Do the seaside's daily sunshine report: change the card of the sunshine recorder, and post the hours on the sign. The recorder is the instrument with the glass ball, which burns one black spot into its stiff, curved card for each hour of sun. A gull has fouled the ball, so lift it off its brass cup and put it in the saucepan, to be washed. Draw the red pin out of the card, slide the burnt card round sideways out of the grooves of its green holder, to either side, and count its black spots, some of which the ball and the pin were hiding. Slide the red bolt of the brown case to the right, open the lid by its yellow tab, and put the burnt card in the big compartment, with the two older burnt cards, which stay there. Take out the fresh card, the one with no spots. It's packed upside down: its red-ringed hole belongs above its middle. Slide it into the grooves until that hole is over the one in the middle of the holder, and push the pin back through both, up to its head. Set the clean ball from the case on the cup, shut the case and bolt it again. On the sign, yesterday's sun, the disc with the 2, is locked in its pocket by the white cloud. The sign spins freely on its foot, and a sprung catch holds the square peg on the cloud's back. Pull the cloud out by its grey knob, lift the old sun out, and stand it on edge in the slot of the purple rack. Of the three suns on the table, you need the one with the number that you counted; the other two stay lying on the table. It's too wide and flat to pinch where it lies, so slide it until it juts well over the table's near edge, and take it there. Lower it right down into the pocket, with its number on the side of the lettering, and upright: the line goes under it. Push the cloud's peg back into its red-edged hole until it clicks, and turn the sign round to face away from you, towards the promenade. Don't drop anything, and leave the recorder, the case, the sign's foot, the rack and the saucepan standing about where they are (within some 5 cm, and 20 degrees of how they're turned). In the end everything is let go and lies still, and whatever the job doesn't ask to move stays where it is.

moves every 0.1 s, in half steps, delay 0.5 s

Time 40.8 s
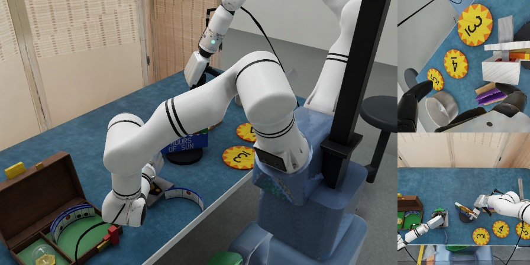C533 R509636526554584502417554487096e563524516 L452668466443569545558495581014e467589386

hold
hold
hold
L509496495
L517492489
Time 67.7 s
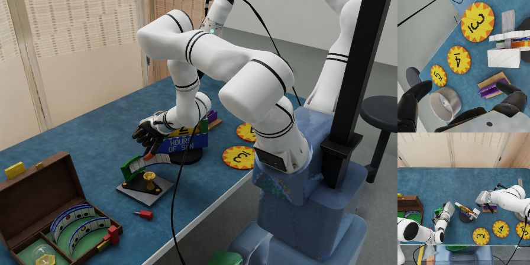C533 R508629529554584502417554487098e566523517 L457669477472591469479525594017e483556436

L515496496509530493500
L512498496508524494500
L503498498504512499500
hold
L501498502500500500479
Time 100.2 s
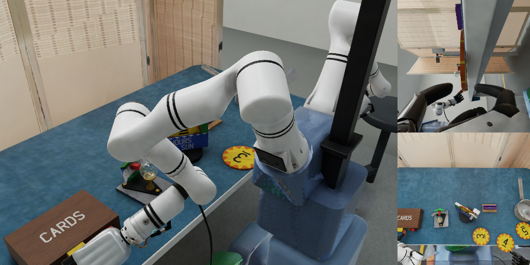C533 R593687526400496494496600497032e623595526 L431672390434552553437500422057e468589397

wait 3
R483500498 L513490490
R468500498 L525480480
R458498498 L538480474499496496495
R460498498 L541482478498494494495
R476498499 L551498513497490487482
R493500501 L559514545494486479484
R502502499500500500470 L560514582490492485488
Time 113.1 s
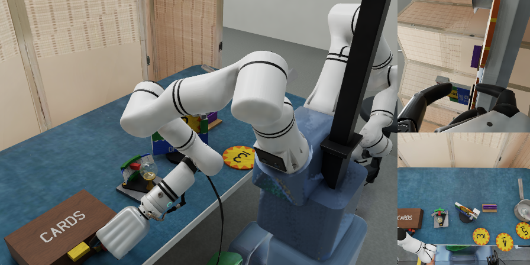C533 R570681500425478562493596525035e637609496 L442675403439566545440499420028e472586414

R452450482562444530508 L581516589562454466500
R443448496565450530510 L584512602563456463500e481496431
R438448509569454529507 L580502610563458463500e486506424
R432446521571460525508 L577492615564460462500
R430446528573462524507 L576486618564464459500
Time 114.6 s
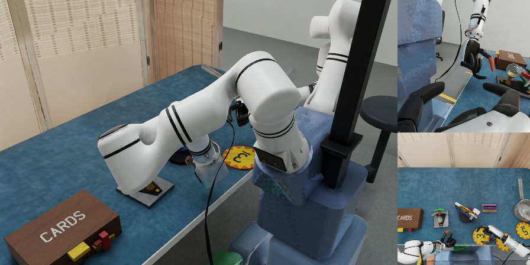C533 R530646496468517407405487530059e602582537 L497664464443545569556582493030e469589373

R428470555574478490500 L516452556533474448500
R438480544565478489500 L516456559535476444500
R461498528545482489500 L507466551529478446500e659590514
R478504515529488492500 L498478542520484464500
R495508509516494495500 L499500521508494484500
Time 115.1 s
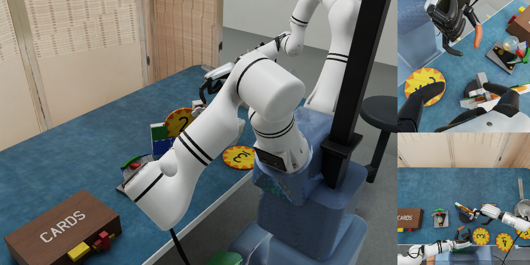C533 R510636511490577436402481493059e586549539 L509646487444539574582536543030e483604366

L503500508502500493500
L504498502e491498502
hold
L504498502
L506498501
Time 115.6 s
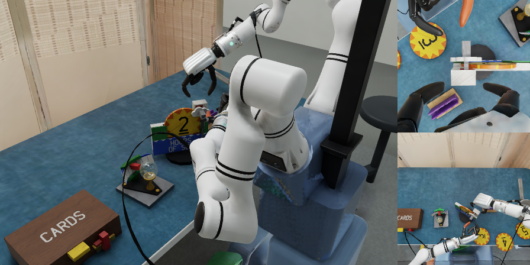C533 R499634519504596474404496472059e577534531 L510639498445541573579498561030e509621368

L504498499
L503500500
hold
R501518494
R503536490
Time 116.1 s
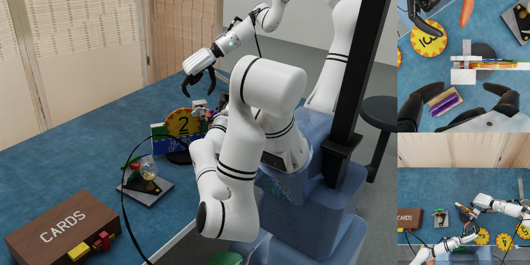C533 R499634520504597475404497472059e577534531 L510639499446542573579496561030e510621369

R505544483
R502542483
R501524489
R498508494
R496498498498502501460
R497498500498502501460
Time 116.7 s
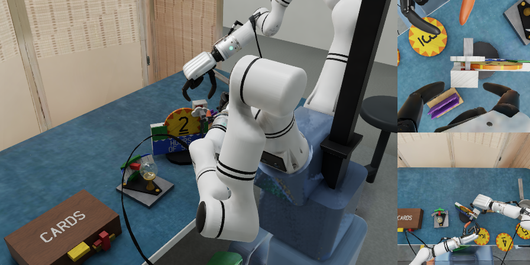C533 R499639519505597477404498471059e577536532 L510638499446541573579496561030e510621369

R499498498498500501461
R499500498498500501462
R499500498500500500462
R497500500500500500462
R495500504500492500490
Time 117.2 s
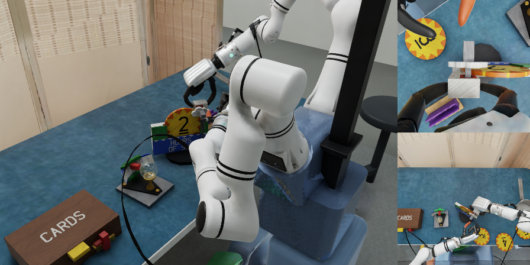C533 R499643518505597476404498472044e576540534 L511639499446542573579496561030e510621369

R492500509500482500490
R489500512501472502490
R487500513501470502490
R486500511501470502490
R486500511501472502490
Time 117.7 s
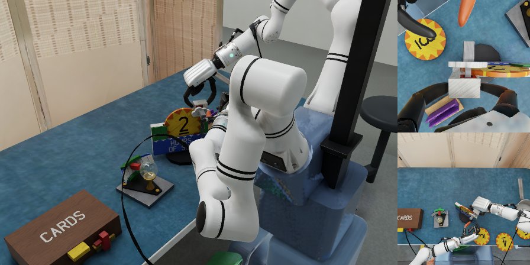C533 R499643518505597475404497471044e575540534 L511639499446542573579496561030e510621369

R486500508501474502490
R486500508501476502490
R488500507501480502490
R489500506501484502490
R494500502501492502490
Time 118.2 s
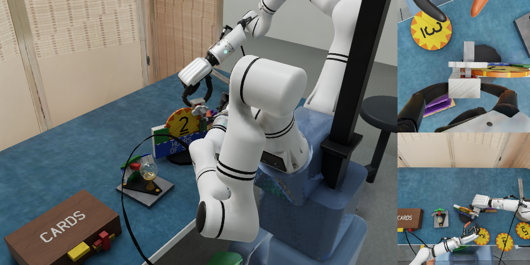C533 R497643520511596476413497451044e568545532 L511639499446542573579496561030e510621369

R497500500
hold
hold
hold
hold
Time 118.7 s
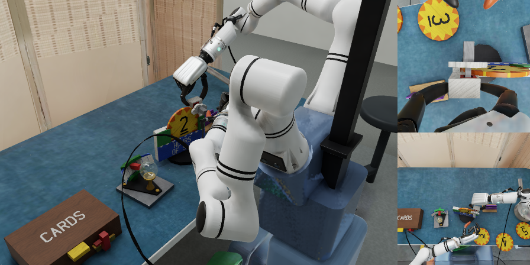C533 R495643522514597479422498437044e562553531 L511639499446542573579496561030e510622369

hold
L493506511
L486510521
L478514527
L477514529e474500531
L475516530e468498531
L475518530
L476516527
L482512525
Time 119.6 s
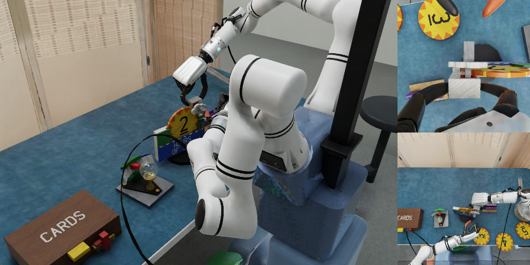C533 R495643522514597479423498437044e562554531 L509640502446542573579496561030e509622372

L488506514
L497502505
L500500500500500500467
L497500500500500500467
L497500500500500500490
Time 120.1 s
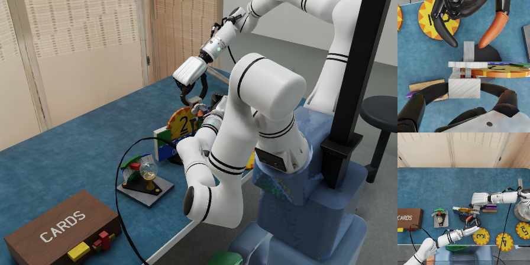C533 R495643522514597479423498437044e562554531 L503644509446541573579496561031e504622379

L497500500500500500490
L499500498500500500490
L505500491
L512500483
L523500471
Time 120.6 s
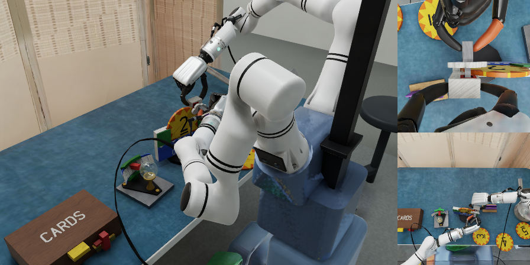C533 R495643522514597479423498437044e562554531 L503645510446542573580496560015e503622380

L530500463e504494463
L530500461e504492461
L528504462
L515502478
L505502491
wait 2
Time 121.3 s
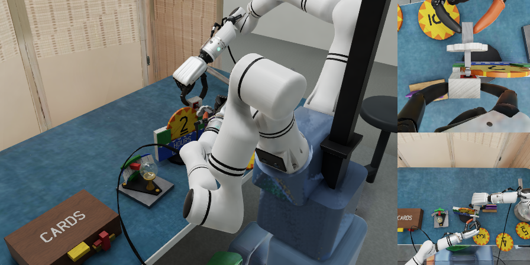C533 R495643522514597479423497437044e562554531 L508644504446541574580496560015e504621375

hold
hold
R499500498500500500524 L492496486498504501490
R500500500500500500524 L483494472497506502490
R497482502500500500519 L467488442495516509490
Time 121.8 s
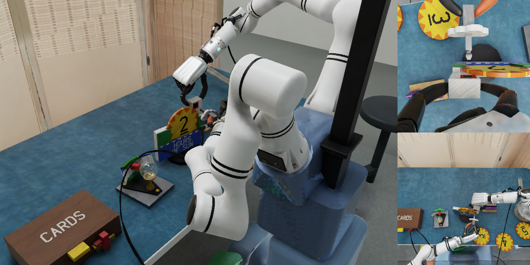C533 R495643522514597479423497437044e562554531 L511645500446542573580496560015e505620370

R496464508500500500506 L458484418491528515490
R494452512500510497500 L445482398488534520490
R494456515501520494500 L441480388487538523490
R485454510500546487491 L436478385491532517490
R478452507501566479491 L429478388492524512490
R478460502503578475490 L424476405499504498490
R481472502507582474493 L420476418506488488490e528492462
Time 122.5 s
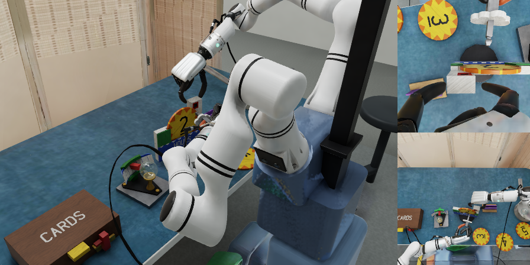C533 R493638522514597478422497438054e562550530 L504642487455543578587504548015e494611362

R494486492510580474492 L424480437511472478490e551520464
R498490488515576478495 L428478455516464475490
R503502478518572481492 L451484467512474480490
R499508467520570484495 L468490472507486489490
R494522461530560489500 L485494484503494498490
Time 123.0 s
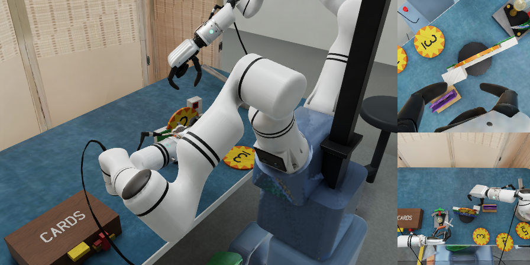C533 R488628522515594470402511484047e564529520 L488637461466543584594513532015e484594351

R489528450530556496500 L493498495
R480540447531542503500
R472550446530536512500
R481550464522520508500
R491544479512510503500
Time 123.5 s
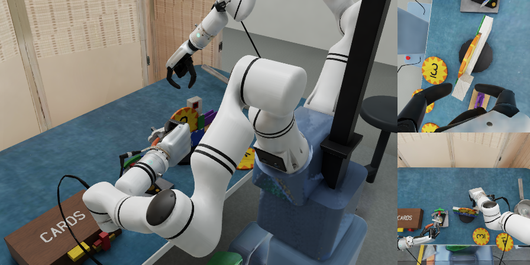C533 R487628517511596473417524551033e555520500 L475633451456542580587497550015e493597345

R496522498507506502500
R494506499
R497496502
R495496504
R497496502
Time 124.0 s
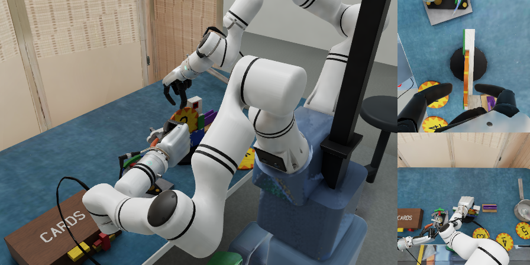C533 R482638505500600491437507578033e540534473 L474633450455542579586497550015e493597345

R495496504
R497498502
hold
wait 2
R498514501
R497530500
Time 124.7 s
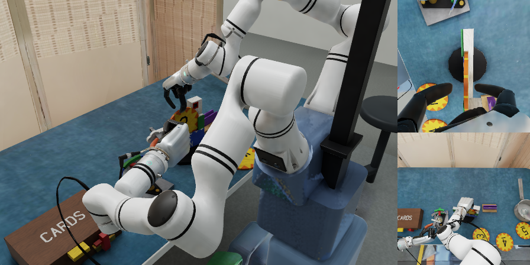C533 R482640505499600493439505579033e538538470 L474633451455542579586496550015e493597345

R500540497
R500540497
R502524499
R503510500
R500500500500498500469
R502500499500498500469
R503502500500500500495
